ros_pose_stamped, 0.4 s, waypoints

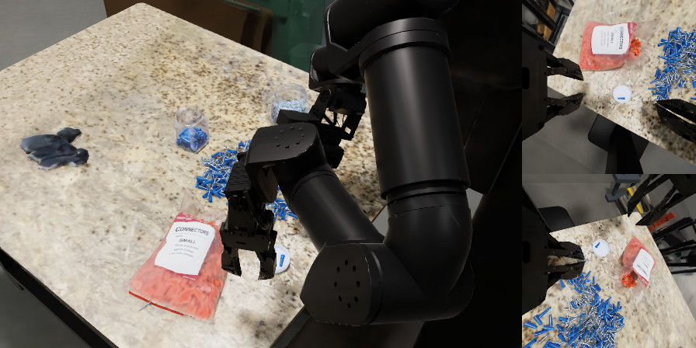R 181 114 73, 8 50 -86, 89 -43 -17, 7. L 133 330 105, 0 0 -100, -90 -44 0, 34. Camera -206 730 898, 43 -56 -71, -79 -61 0
right_pose: {position: {x: 0.1806, y: 0.1141, z: 0.0727}, orientation: {x: -0.830, y: -0.493, z: -0.169, w: 0.201}}
right_gripper: {position: 0.0066}
left_pose: {position: {x: 0.1326, y: 0.3298, z: 0.1054}, orientation: {x: -0.848, y: 0.530, z: -0.002, w: 0.002}}
left_gripper: {position: 0.0340}

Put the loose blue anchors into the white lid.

right_pose: {position: {x: 0.1681, y: 0.1656, z: 0.0616}, orientation: {x: -0.816, y: -0.491, z: -0.191, w: 0.237}}
right_gripper: {position: 0.0033}
left_pose: {position: {x: 0.1323, y: 0.3331, z: 0.1088}, orientation: {x: -0.848, y: 0.530, z: -0.002, w: -0.002}}
left_gripper: {position: 0.0338}
